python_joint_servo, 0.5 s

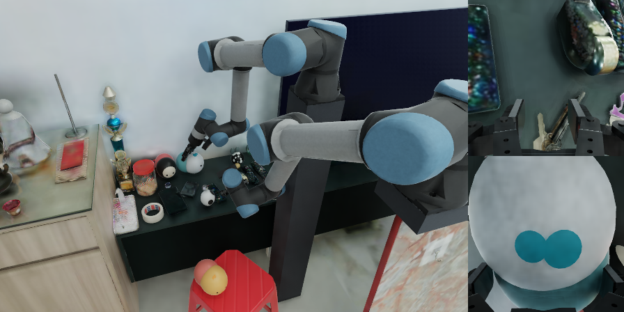R joints -251 16 70 -194 -70 149, 410 -748 223, 42 -16 -89, 56 82 12, 85. L joints -254 29 41 -191 -112 2, 236 -432 207, -22 -57 -79, -95 -4 30, 38. Camera 562 623 1212, -24 -77 -59, -96 29 0
right.servo_j([-4.378, 0.276, 1.219, -3.379, -1.218, 2.596])
right.gripper.move(0.085)
left.servo_j([-4.436, 0.498, 0.709, -3.332, -1.948, 0.031])
left.gripper.move(0.038)

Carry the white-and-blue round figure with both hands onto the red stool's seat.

right.servo_j([-4.333, 0.230, 1.191, -3.153, -1.341, 2.549])
left.servo_j([-4.436, 0.498, 0.710, -3.333, -1.948, 0.031])
